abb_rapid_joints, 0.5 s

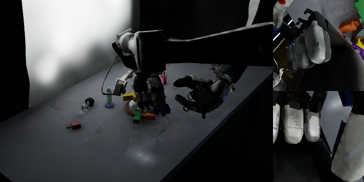R joints -41 -83 39 -53 6 -165, 252 159 193, 79 56 -27, 62 -71 34, 35, tips 43 104 69, 46 43 75, 27 74 5, 40 74 -9, 51 73 -27. L joints 17 -76 85 156 -80 -96, 289 193 128, -99 4 -13, 9 -50 -86, 34, tips 35 -103 70, 35 -42 72, 12 -75 5, 24 -76 -10, 38 -77 -26. Camera -248 942 737, 56 -66 -51, -76 -65 0
T_ROB_R: MoveAbsJ [-41.5,-83.1,38.9,-52.8,6.5,-164.6], vmax, fine, tool0;
T_ROB_R: g_MoveTo 34.8;
T_ROB_R: Set_thumb [43.4,103.5,68.8];
T_ROB_R: Set_index [45.6,42.7,74.6];
T_ROB_R: Set_middle [26.9,74.4,4.5];
T_ROB_R: Set_ring [40.3,74.3,-8.8];
T_ROB_R: Set_little [51.3,72.9,-27.1];
T_ROB_L: MoveAbsJ [16.9,-76.2,84.9,155.8,-79.6,-95.7], vmax, fine, tool0;
T_ROB_L: g_MoveTo 34.2;
T_ROB_L: Set_thumb [35.3,-102.5,69.6];
T_ROB_L: Set_index [35.1,-42.2,71.7];
T_ROB_L: Set_middle [12.3,-74.6,4.9];
T_ROB_L: Set_ring [24.2,-76.4,-9.7];
T_ROB_L: Set_little [38.0,-77.5,-25.8];

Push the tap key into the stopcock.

T_ROB_R: MoveAbsJ [-37.0,-91.6,34.8,-62.2,-20.8,-144.1], vmax, fine, tool0;
T_ROB_R: g_MoveTo 31.7;
T_ROB_R: Set_thumb [43.3,104.3,69.0];
T_ROB_R: Set_index [45.6,42.0,74.8];
T_ROB_R: Set_ring [40.3,74.3,-8.9];
T_ROB_L: g_MoveTo 0.0;
T_ROB_L: Set_thumb [35.3,-102.8,69.6];
T_ROB_L: Set_little [37.9,-77.4,-25.9];
